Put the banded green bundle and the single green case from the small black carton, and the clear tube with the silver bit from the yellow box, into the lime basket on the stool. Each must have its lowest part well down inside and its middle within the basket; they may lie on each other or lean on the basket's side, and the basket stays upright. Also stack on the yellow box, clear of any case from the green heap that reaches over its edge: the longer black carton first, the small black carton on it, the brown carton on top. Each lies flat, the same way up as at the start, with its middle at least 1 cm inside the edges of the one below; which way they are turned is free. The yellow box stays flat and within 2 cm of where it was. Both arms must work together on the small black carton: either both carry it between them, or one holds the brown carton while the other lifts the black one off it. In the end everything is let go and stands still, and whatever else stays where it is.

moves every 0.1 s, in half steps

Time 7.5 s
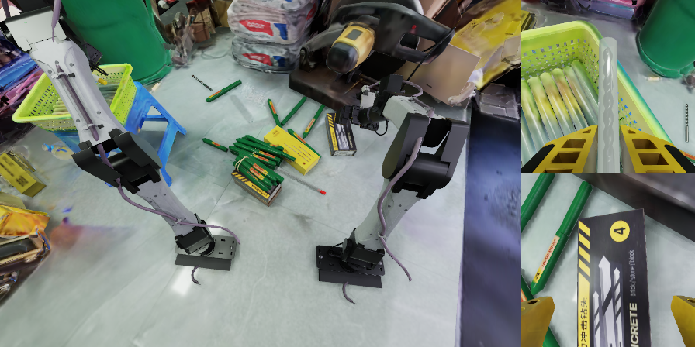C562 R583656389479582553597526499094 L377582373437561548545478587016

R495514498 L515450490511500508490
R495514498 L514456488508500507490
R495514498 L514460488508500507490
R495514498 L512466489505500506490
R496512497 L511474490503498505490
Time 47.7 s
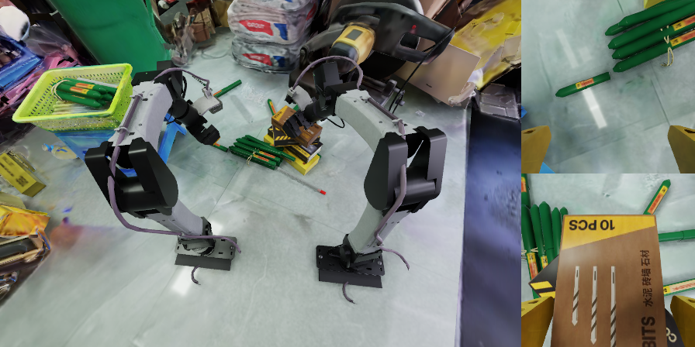C562 R526639375456580541567499574093 L452633362523593529566507425094

R509564486483502493500
R509562486483502493500
R509558486484502495500
R509522486494502497500
R509478486504502498500
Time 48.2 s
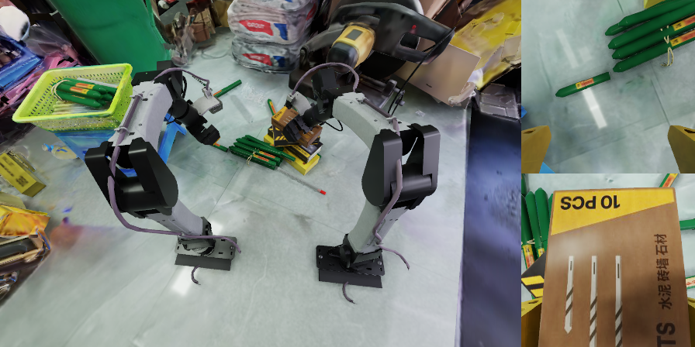C562 R527644373457583537567502574093 L452633362523593529566507425094

R507442492514502502500
R507416492522502502500
R512402476521502501500
R518404461513502500500
R532436414504502498500
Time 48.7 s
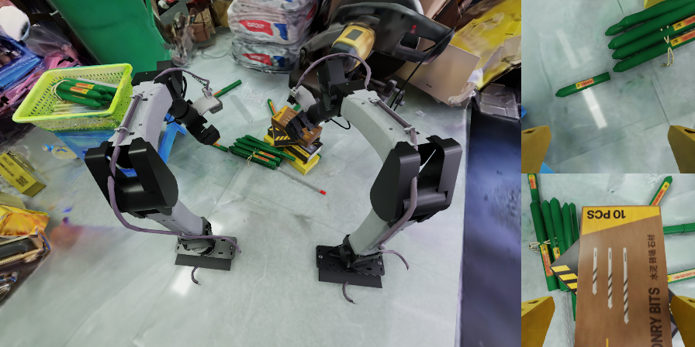C562 R528633368457581540568499574093 L452633362523593529566507425094

R543458379499502498500
R550452362504502500500
R547432370513500503500
R538428395517498502500
R528440411515496503500
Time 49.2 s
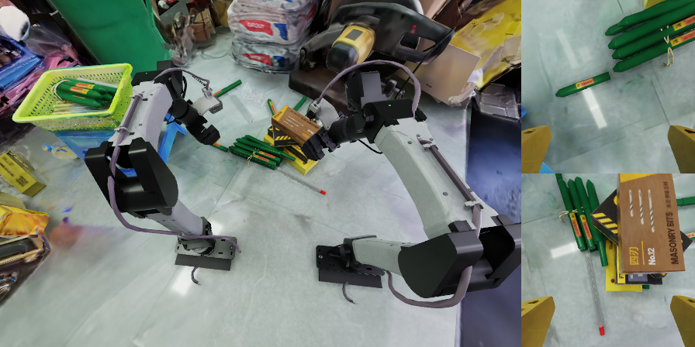C562 R539622342459580543569497572093 L452633362523593529566507425094

R514468448511496503500
R503488476505496502500
R497498490
R497498495
R497500495
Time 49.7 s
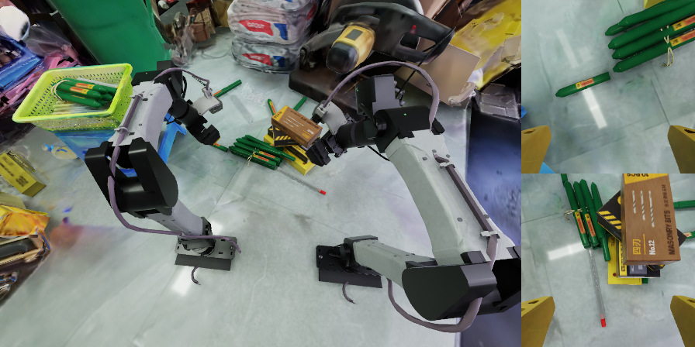C562 R540619338458579545569495573093 L452633362523593529566507425094

R497498495
R497498495
R497498495
R500498496
R501496497
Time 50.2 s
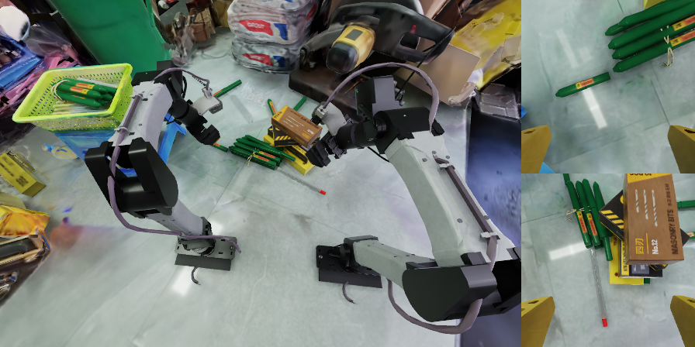C562 R540620337457579545568495573093 L452633362523593529566507425094

R500496500
hold
hold
hold
hold
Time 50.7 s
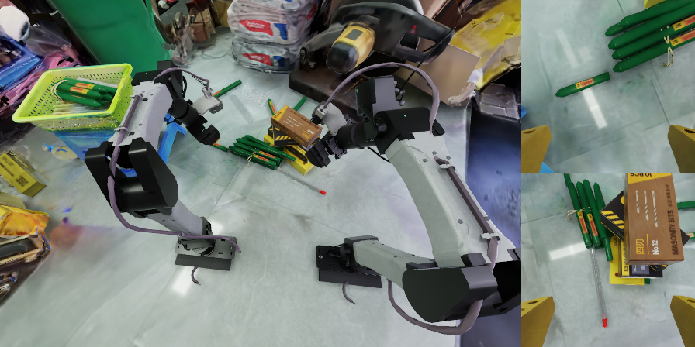C562 R539620337457578545568495573093 L452633362523593529566507425094

hold
hold
hold
hold
hold
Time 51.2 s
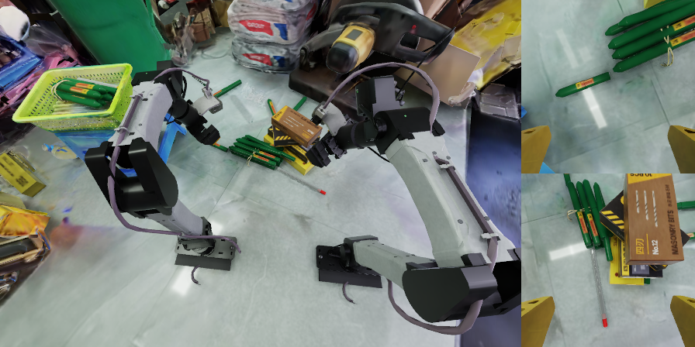C562 R540620337457578545568495573093 L452633362523593529566507425094

hold
hold
hold
hold
hold
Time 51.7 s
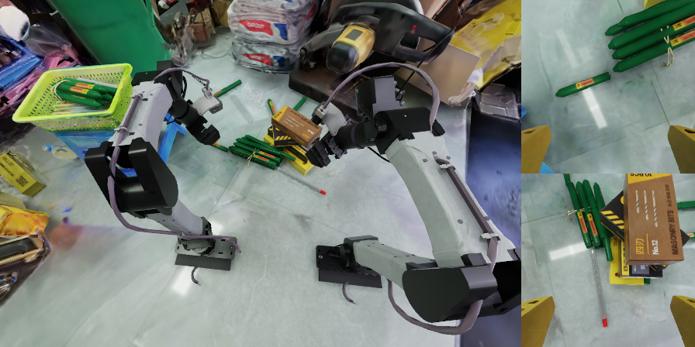C562 R540620337457578545568495573093 L452633362523593529566507425094

done
